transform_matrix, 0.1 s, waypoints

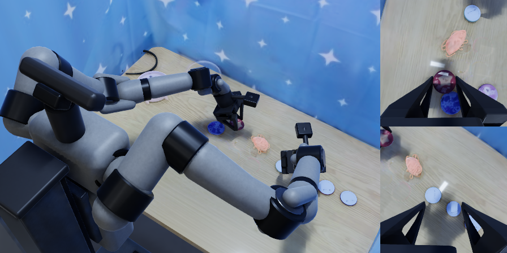R 474 -344 59, 43 30 -85, 59 -81 1, 77. L 520 -108 40, 5 -48 -87, -98 -20 5, 48. Camera -330 -496 1177, 52 35 -78, 56 -83 0
right matrix: 0.687 0.587 0.428 0.474 0.505 -0.809 0.299 -0.344 0.522 0.010 -0.853 0.059; gripper: 0.077
left matrix: 0.201 -0.978 0.052 0.520 -0.852 -0.201 -0.483 -0.108 0.483 0.052 -0.874 0.040; gripper: 0.048

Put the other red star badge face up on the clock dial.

right matrix: 0.677 0.606 0.418 0.467 0.525 -0.796 0.302 -0.319 0.515 0.015 -0.857 0.073; gripper: 0.080
left matrix: 0.211 -0.975 0.072 0.528 -0.855 -0.220 -0.470 -0.086 0.474 0.037 -0.880 0.048; gripper: 0.004
